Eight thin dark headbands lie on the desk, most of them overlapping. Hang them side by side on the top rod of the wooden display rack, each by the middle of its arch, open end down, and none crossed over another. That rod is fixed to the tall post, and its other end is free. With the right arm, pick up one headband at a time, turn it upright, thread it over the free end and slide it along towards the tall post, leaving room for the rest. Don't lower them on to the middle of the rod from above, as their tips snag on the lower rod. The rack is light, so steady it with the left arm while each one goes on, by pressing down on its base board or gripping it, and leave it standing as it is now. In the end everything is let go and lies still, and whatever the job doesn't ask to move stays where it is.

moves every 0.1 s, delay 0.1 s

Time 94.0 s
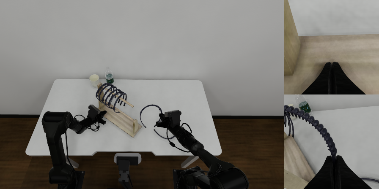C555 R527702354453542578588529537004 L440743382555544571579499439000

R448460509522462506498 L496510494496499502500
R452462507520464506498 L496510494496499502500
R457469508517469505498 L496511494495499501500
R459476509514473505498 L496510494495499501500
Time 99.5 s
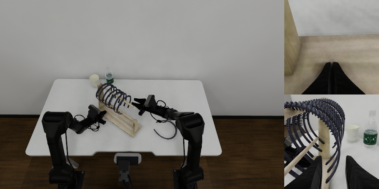C555 R489707377410510542543513589028 L440743382555544571579499439000

R535498488474516504500 L496511494495499502500
R535501490469520505500 L496511494496499501500
R537505491465526507500 L496511494496499502500
R539508491462530508500 L496510494496499502500
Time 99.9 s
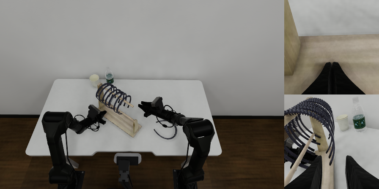C555 R500706371418521553557537574028 L440743382555544571579499439000

R540511488462534509500 L496511494495499501500
R539513484462536510500 L496511494495499501500
R536516479463536509500 L496511494496499502500
R534517476464537509500 L496511494496499502500
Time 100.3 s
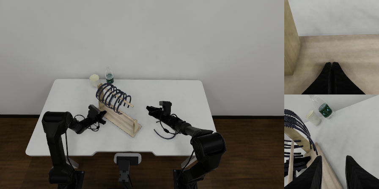C555 R513708367439541568572564526028 L440743382555544571579499439000

R534518473464537509500 L496510494496499502500
R534519471464537508500 L496511494495499501500
R534519470464538509500 L496511494495499501500
R533518470464538509500 L496510494496499502500
